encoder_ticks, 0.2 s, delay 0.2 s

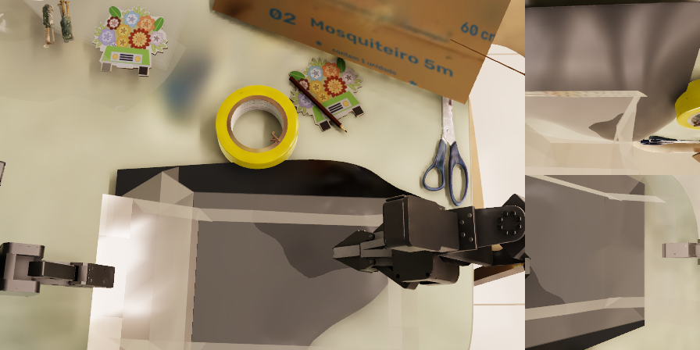R joints 7 -51 28 -130 -4 33 51, 269 -89 165, 3 71 -70, 100 -4 0, 0. L joints 4 44 -9 -91 63 78 -42, 255 213 96, -4 -88 -47, -2 -47 88, 2. Camera 162 14 913, 26 0 -97, -2 -100 0
2130,1468,2371,569,1999,2425,2632,0,2093,2552,1941,1012,2761,2931,1571,2

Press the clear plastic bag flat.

2109,1489,2396,571,2013,2443,2630,0,2089,2563,1927,1015,2787,2919,1583,0
